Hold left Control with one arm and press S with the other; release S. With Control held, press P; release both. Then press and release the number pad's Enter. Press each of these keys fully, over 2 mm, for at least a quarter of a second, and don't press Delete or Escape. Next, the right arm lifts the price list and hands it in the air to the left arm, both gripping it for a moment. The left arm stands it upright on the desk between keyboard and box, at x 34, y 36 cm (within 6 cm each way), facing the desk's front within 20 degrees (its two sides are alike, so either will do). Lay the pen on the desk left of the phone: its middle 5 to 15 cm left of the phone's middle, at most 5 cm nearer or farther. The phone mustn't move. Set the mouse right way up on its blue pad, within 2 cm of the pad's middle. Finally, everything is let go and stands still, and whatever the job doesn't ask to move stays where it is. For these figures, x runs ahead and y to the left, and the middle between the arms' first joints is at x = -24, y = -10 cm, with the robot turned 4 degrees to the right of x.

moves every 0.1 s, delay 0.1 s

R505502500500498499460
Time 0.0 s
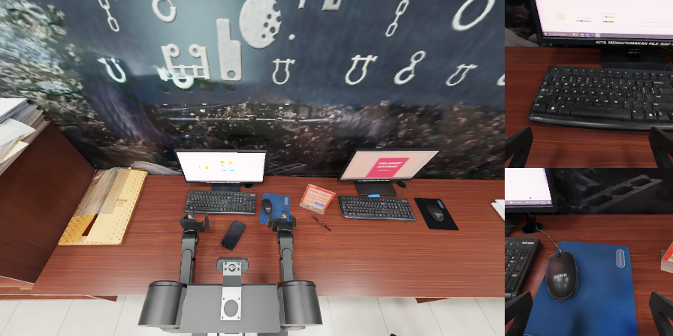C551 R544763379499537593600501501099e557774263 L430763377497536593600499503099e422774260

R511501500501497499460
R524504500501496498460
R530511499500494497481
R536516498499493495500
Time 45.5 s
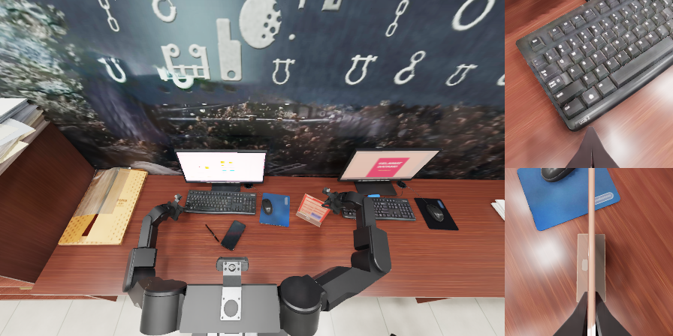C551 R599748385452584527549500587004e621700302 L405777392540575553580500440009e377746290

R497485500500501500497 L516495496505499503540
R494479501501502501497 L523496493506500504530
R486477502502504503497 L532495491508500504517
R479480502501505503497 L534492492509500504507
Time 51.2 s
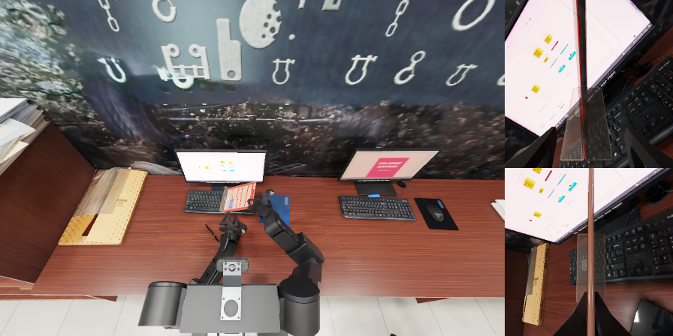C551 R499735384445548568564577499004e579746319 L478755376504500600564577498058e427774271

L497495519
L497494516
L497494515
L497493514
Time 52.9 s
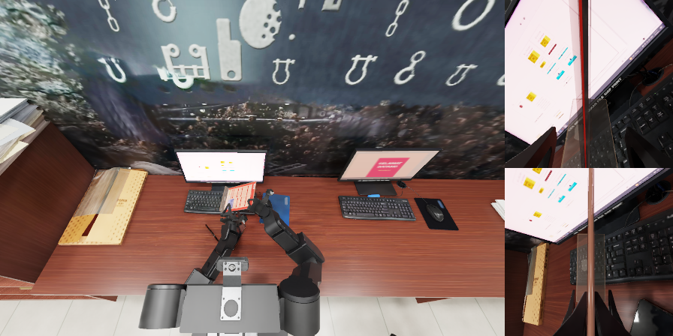C551 R499734384445547568564577499004e579746319 L478754386503499600564577499058e427773281

L499499501501500499460
L499499500501500499460
L500501500500500500460
L500501500500500500476
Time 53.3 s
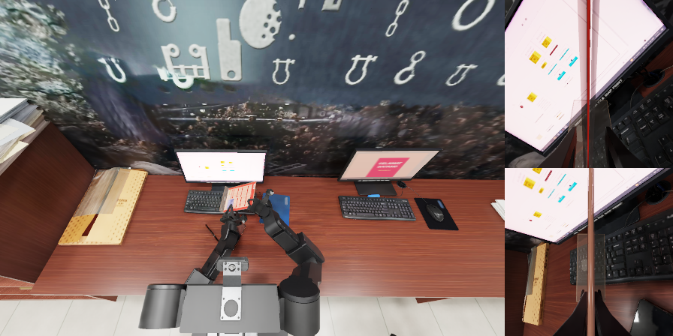C551 R499735384445548568564577499004e579746319 L478753386503498600565576499005e427773281

L500501500500500500495
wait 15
R500500500500500500540
R500500500500500500540
R501502500500500499540 L500498500
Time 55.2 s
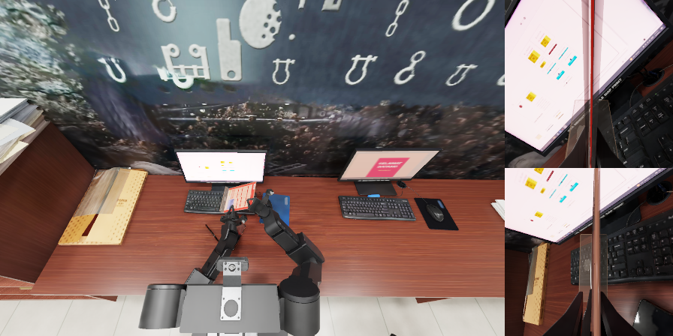C551 R499734383444547569564577500034e579746319 L478755387503500600564577498004e427773281

R501503501500500499540 L500493499
R501503501499500499540 L500493499
R502503501499501499529 L500493499
R502503501500501499512 L499493499
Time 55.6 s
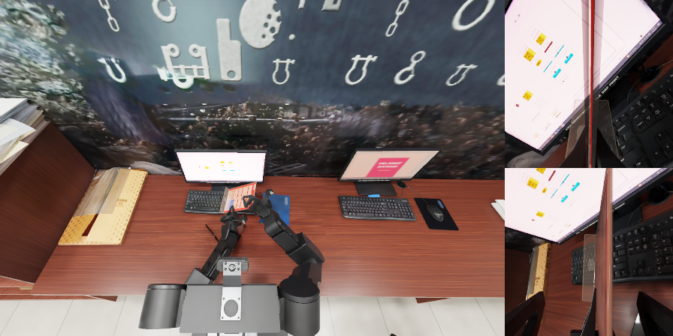C551 R499734383444547568564577499087e579746319 L478755386503500600564577498004e427773281

R501502501 L500494499
L500496499
hold
hold
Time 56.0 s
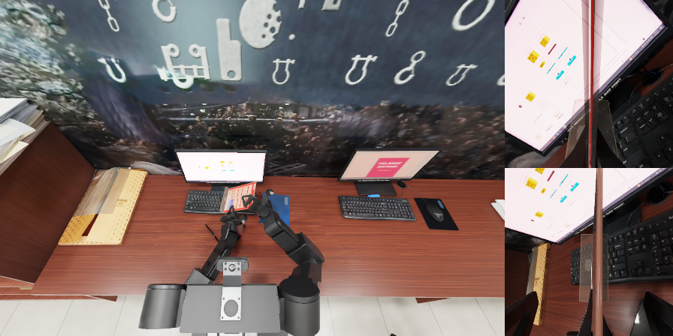C551 R499734383444547569564577500089e579746319 L478754386504499600564576499004e427773281

R501500499
R503498497
R508494491 L499500500
R511490486
R513486483 L494500501501498500496
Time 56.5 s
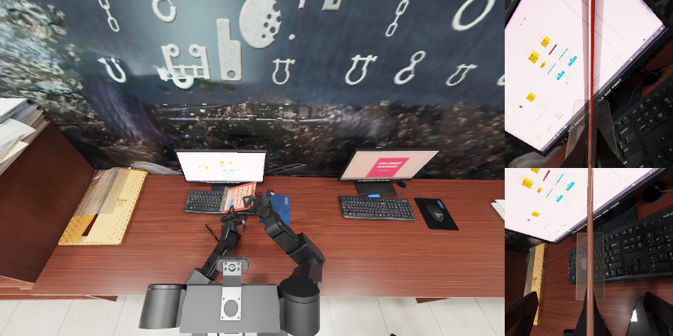C551 R501734381446548569565576498089e581746319 L478754386504499600565576499004e427773281

R515485483501499500500 L488499502503497501496
R514492488501498498500 L479500504504495502496
R511497495502498496500 L472502506505494503496
R509505501501499494500 L466506507505492503496
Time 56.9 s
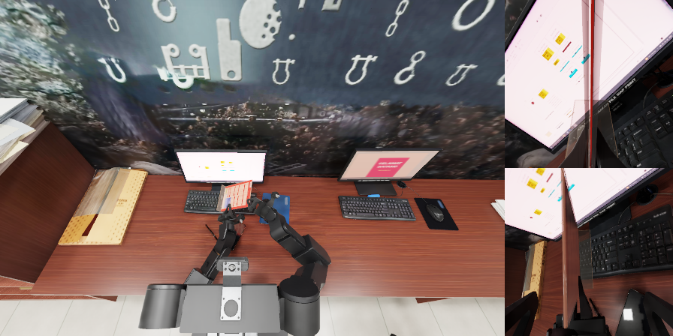C551 R507732377447550569567574499089e586743317 L471749387497490600566575509004e426773281

R507509505501498494500 L464509507505491503496
R507511508500498493500 L464512506505491503496
R511514512499500492500 L463513505504490503496
R510514512500500492500 L462515505503490502496
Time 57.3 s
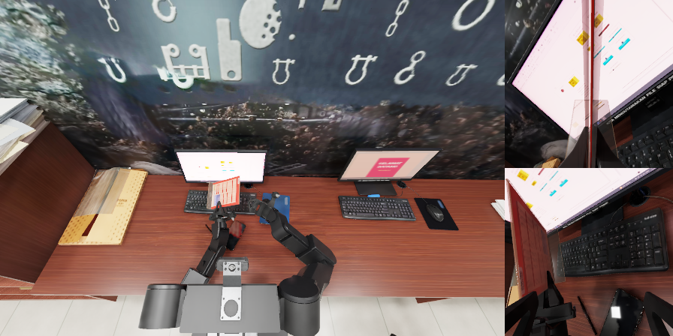C551 R508735378448553567573568503089e590740317 L456748389484479597563573526004e423773280

R510514512500500492500 L463514505504491501496
R510515511499500492500 L463514505504491500496
R511514512500500492500 L462514505503491499496
R511513512500500492500 L462514505503491497496
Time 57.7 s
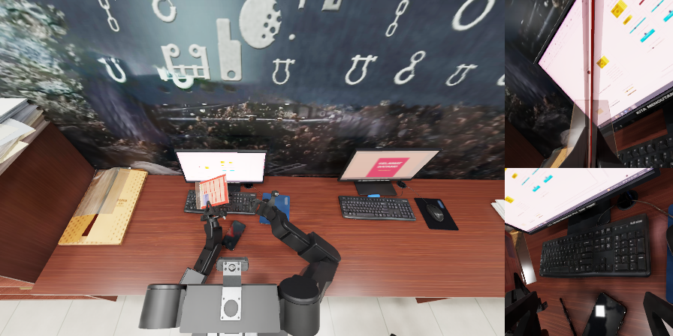C551 R511740382452557566580560506089e593736318 L441749390471471591560568541004e422773279

R511515512499500492500 L462512505504490497496
R510514512500500492500e503493503 L463511506504490496496
R511514512500501492500e502494503 L464509508504491495496
R510516510499500492500 L464506508504491495496
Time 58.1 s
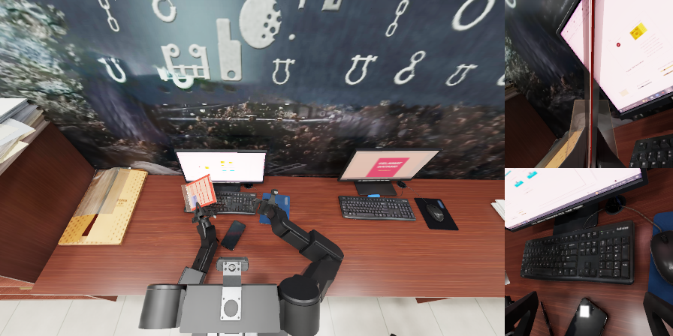C551 R513745385458562566586551507089e595732319 L426751389457466584558560555004e422772280

R511514511500500492500 L464507508504491493496
R513513512500501492500 L465508508505491492496
R512514512499501492500 L466509508505490492496
R511513511499500491500 L467511509504490491496
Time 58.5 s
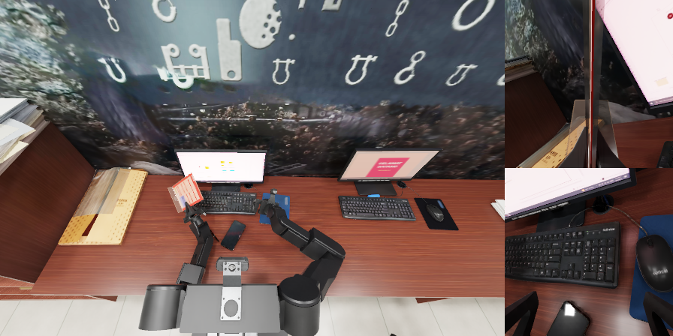C551 R516751388463566565590542508089e596729321 L410752390442464573556547568004e422772284

R512512512500500491500 L467512509503490489496
R512513512500500492500 L467511509504489489496
R512515511500500492500 L468511509504488489496
R512514511500500492500 L470513511503488488496
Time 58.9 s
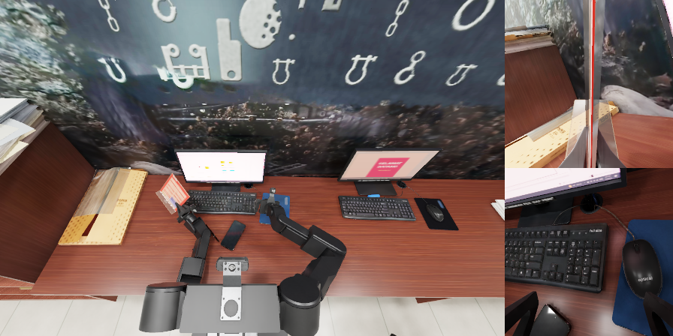C551 R519756391469569565594532511089e596726323 L395756391426470560551532580004e425770291

R512513511500501492500 L472513510504487487496
R513513512500501491500 L475513510503487486496
R512514511500500492500 L478514511502488486496
R512513511500500492500 L480513510502487487496
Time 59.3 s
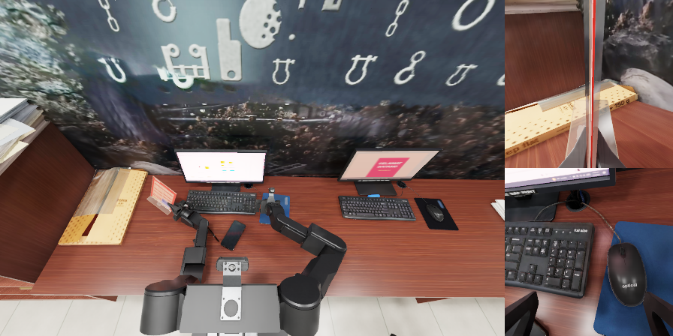C551 R521761394476572565597522513089e595724325 L384760392411483542540516590004e429766302

R513513511500501491500 L481513510502487486496e504482536
R513512512500500491500 L485512511502487486496e504480537
R511512511500500492500e497499504 L487509511501488488496
R511513511500500492500e496501503 L489513510501488487496
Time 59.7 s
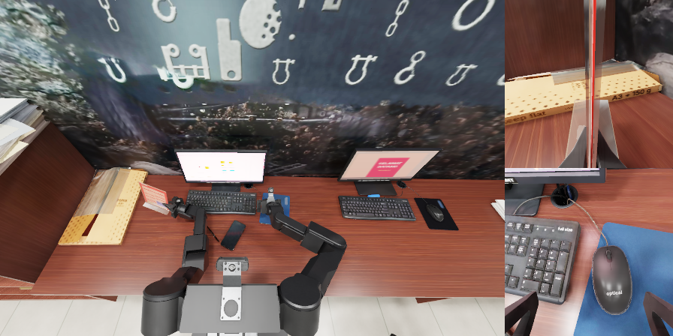C551 R526765398484574566599509514089e595722327 L375765393402500522522505597004e431760314

R508515509499500494500 L493515510501490489496
R505515507499500495500 L496519509500493491496
R503511506500500496500 L499518506499496494496
R501508505 L501517505498498496496
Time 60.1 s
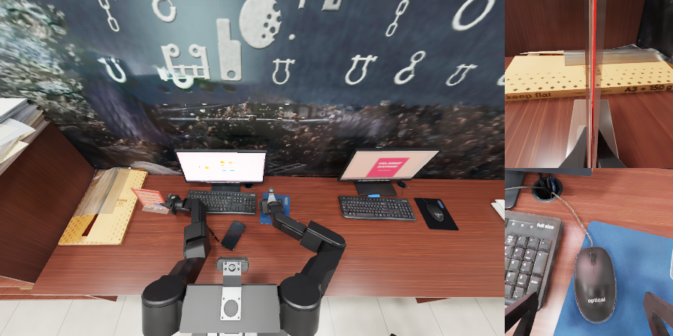C551 R529770400489575565599502514089e594722328 L371769395401511509509499600004e433754323

R499506504 L504514505498500498496
R499505503 L505511506
R499506502 L505509506
R499506502500501499500 L505509506
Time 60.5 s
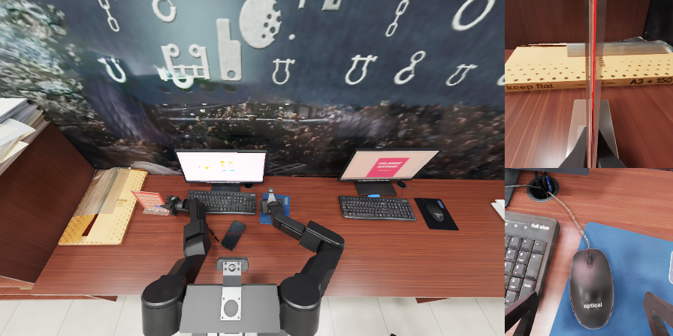C551 R529771401489574566599501515089e593723328 L371773394401512508508500600004e433753325

R499504501 L505506506
R497505500 L505505506
R498506501 L504505506
R498506500 L505504506
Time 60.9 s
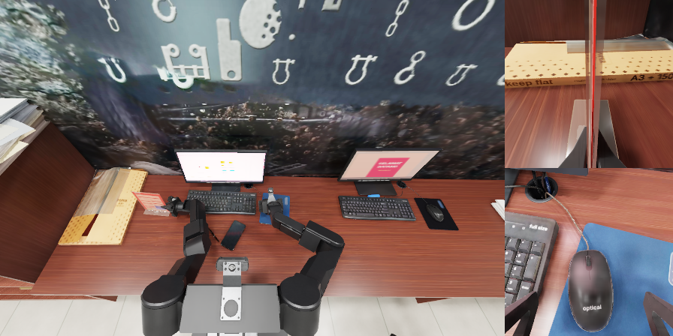C551 R529772402490574567599500514089e593723328 L371776394401512508508500600004e433752325

R499506499 L504502506
R499505499 L504500506
R499504500 L504500506
R499504500 L504499506
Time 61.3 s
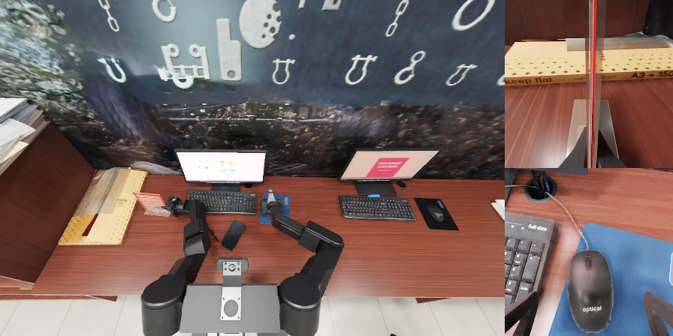C551 R529772402490574567599500514089e593723328 L371777394401513508508500600004e433752325

R499504500 L504499506
R499503499 L503499505
R499501499 L502500502
L502501501
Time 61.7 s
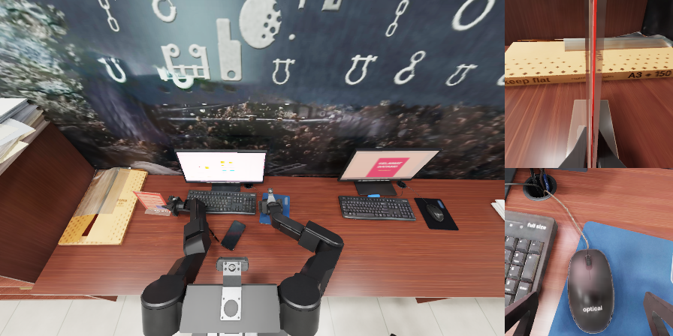C551 R529773402491574566599500514089e592723328 L371777396401513509509500600004e433752326

hold
R499503501499499500500 L501501501500500499540
R499506502499498500500 L501500501500500499540
R500510505500498500500 L501500500500500500540
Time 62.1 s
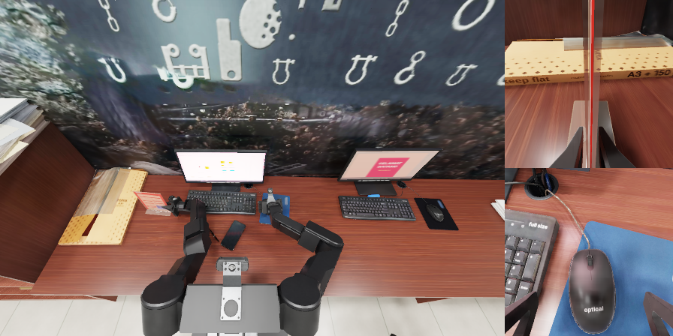C551 R528774402489574566599500516089e592724328 L372776396401513509509500600033e433751326

R501515505500498500500 L502501499500500500526
R502519505499498500500 L509502497499500499513
R502519505499498500500 L515500497500500500505
R503517506 L523496497
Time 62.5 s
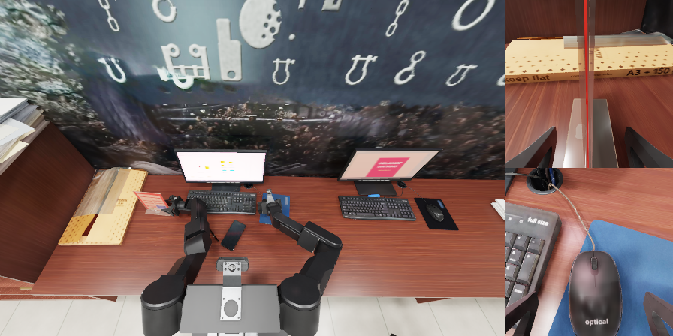C551 R528779404486574566598500520089e591725328 L374776396401514509509500600058e435751326

R502517505499499500500 L526496494
R501517503 L522494488
R503515503 L517494485
R503511501 L508494487
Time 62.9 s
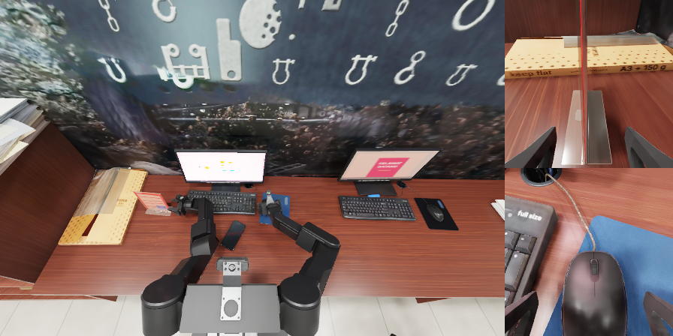C551 R528786406485574565598500522089e590727328 L385773395402515510510500600058e441753324

R501508501 L502492488
R501507501 L500491487
R501507500 L500493486
R501507500 L500495488
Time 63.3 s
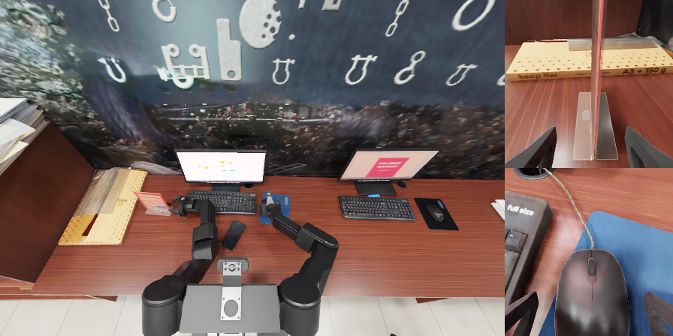C551 R528788406485574565598500522089e589729328 L386770392402514509510500600058e442756321

R500505500 L500496491
R500504500 L499496491
R500504500 L498496489
R501505500 L497497488
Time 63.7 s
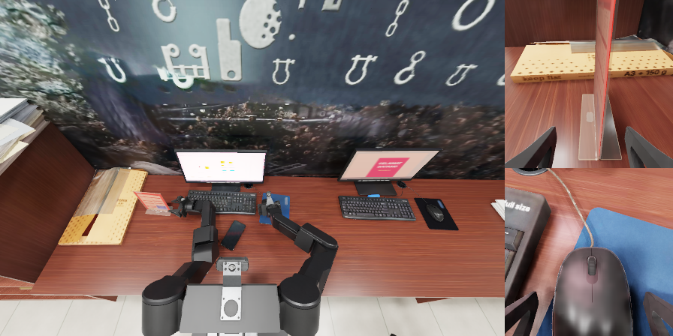C551 R528790407485574565598500522089e588729328 L387768390402515510510500600058e442757319

R500504500 L497497490
R500503499 L497498492
L496499493
L495501493
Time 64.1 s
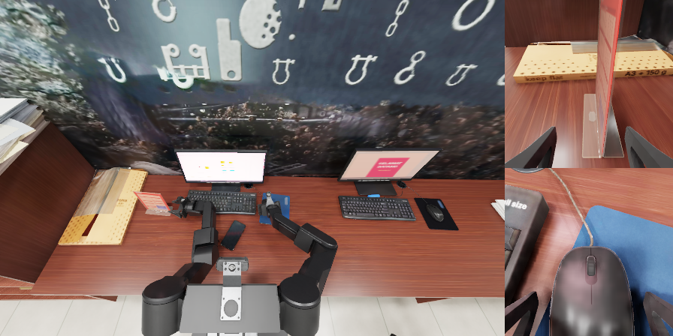C551 R528790407485574565598500522089e588730328 L388767389402515510510499599058e442758318

L495502493
L495502493
L495502493
L496501495
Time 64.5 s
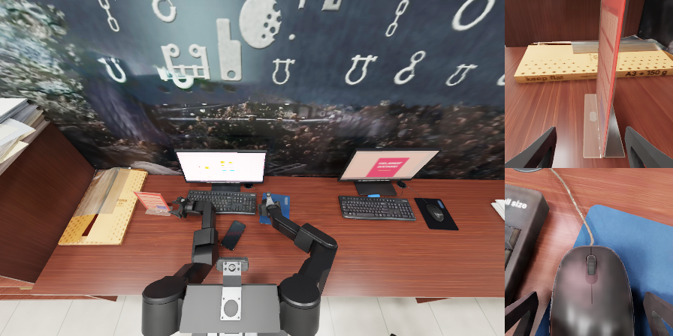C551 R528791407485574565598500522089e588730328 L387767388401514510510500600058e442759317

L498499498
hold
hold
hold
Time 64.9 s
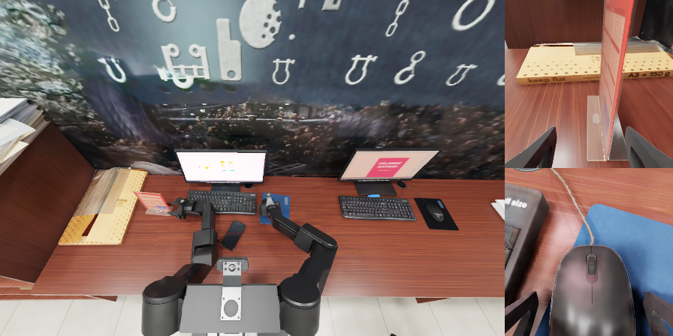C551 R528791407485574565598500522089e588730328 L387767388401513510510500600058e441759316

hold
R501500500500500500460
R500500500500500500460
R500500500500500500473
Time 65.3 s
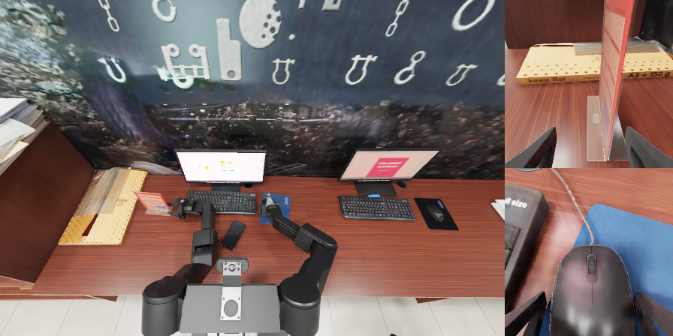C551 R528791406485574565598500522061e588730328 L387767388401513509510500600058e441759316

R500499501500500500488
R500500500500500500488
R500500501500500500488
R500500500
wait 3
R501496500
R502492500
R506487499
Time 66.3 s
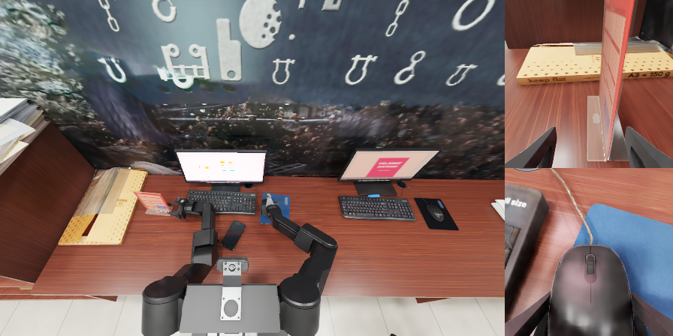C551 R528791406485575565598500522061e589729328 L387767388401513509510500600058e441759316

R511483498
R518483497
R521484497
R521487498
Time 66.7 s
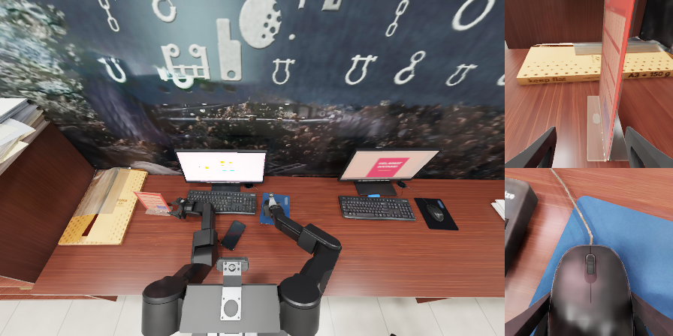C551 R534789404486576563598500521061e592727326 L387767388401513509510500600058e441759316

R518491498
R512493498
R509496499
R507499498
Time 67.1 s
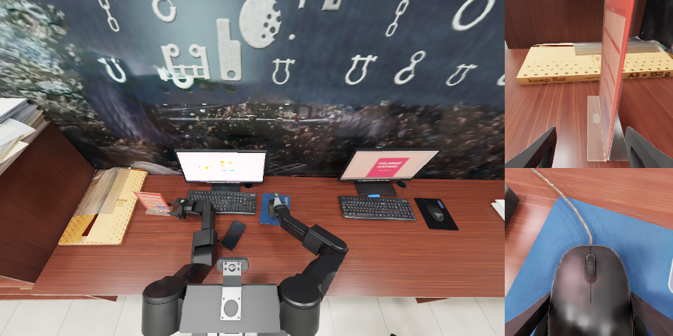C551 R539788404485575564598500522061e596725323 L387767388401513509510500600058e441759316

R510501498
R510501500
R509502501
R509503501
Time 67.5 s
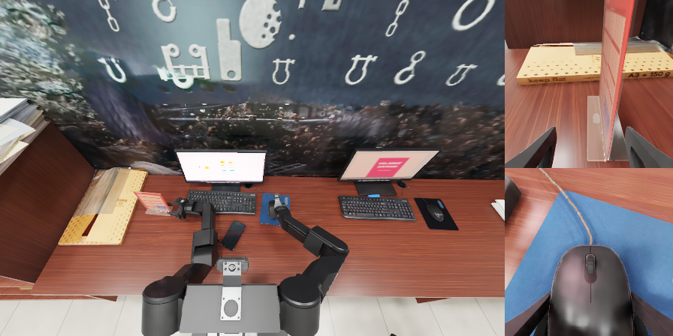C551 R539789403484575564597501524061e597726322 L387767388401513509510500600058e441759316

R509504501
R508503502
R506501502
R506500502
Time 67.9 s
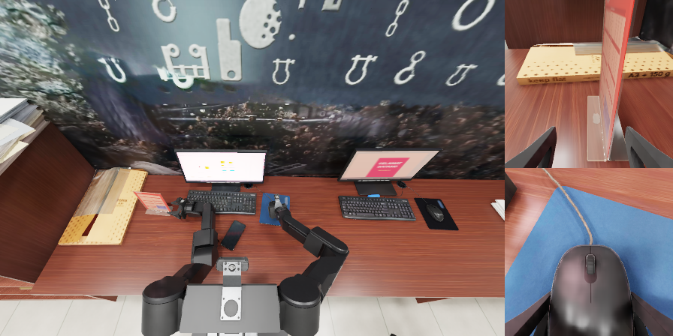C551 R540791403484575565597501524061e597726322 L387767388401513509510500600058e441759316

R506500501
R506500501
R506500501
R506500501
R505500501
R504500501
R503500501
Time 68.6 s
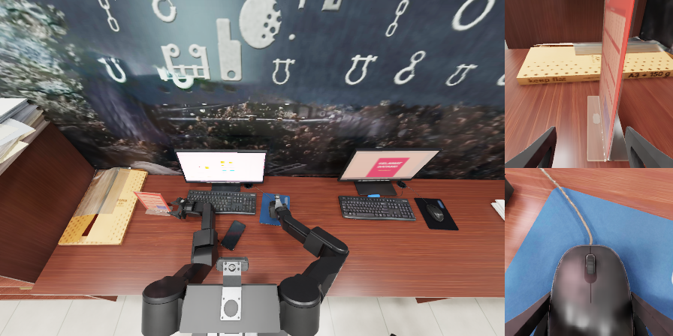C551 R540791403484574565597501523061e597726322 L387767388401513509510500600058e441759316

R503500500
R502500500
R502500500
hold
R502500500
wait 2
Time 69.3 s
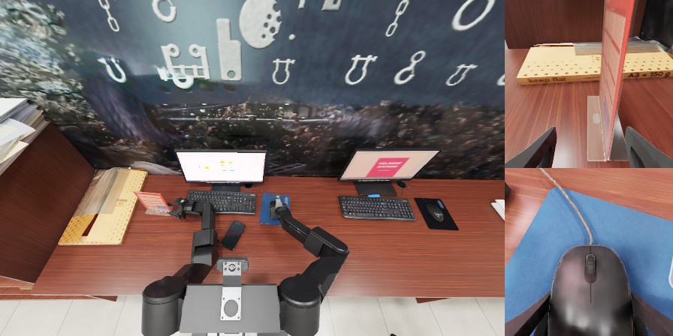C551 R541791403485575565597500522061e597726322 L387767388401513509510500600058e441759316

R500500500500500500530
R500500500500500500530
R499500500500500500522
R496499500
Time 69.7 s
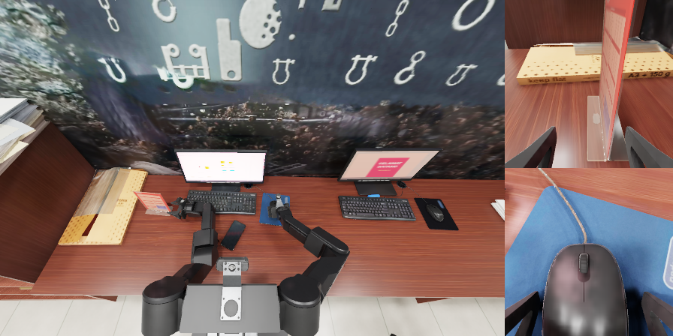C551 R542791404486575565598500521089e598726322 L387767388401513509510500600058e441759316

R495499500
R495499500
R496499500
R496497499
R497495499
R497489498
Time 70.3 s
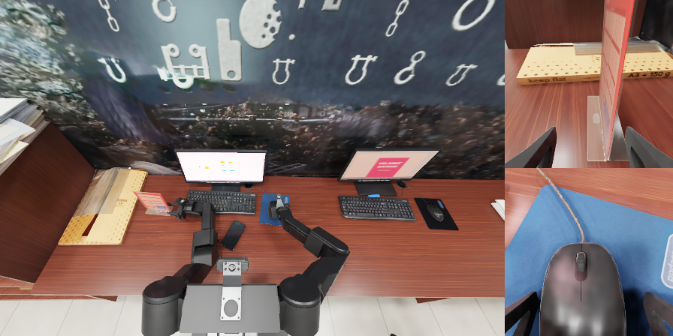C551 R543791403487575565598500521089e598726321 L387767388401513509510500600058e441759316

R496482496
R496473493
R498467491
R497461490503498501500
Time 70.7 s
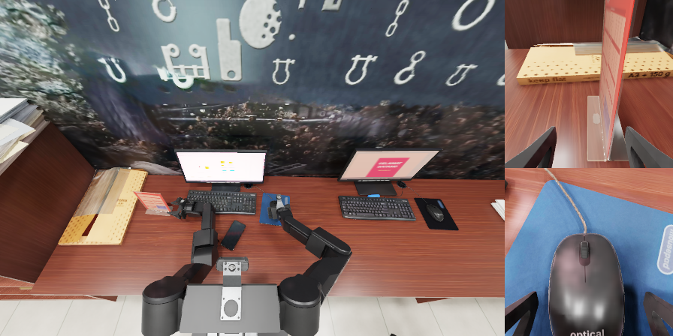C551 R543787399487577562598500520089e600724320 L387767388401513509510500600058e441759316

R496460487503498501500
R495464483502498501500
R495466482502498501500
R495470487503497501500
